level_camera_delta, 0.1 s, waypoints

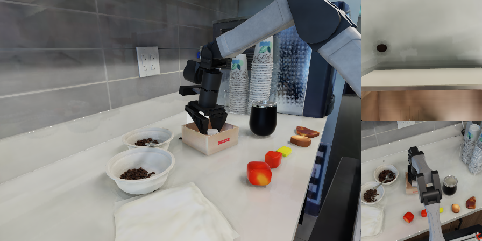R 85 248 598, -16 98 14, 84 6 54, 45. Camera 280, -1 31 95, 100 4 0

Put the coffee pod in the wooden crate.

R497502508502499501493
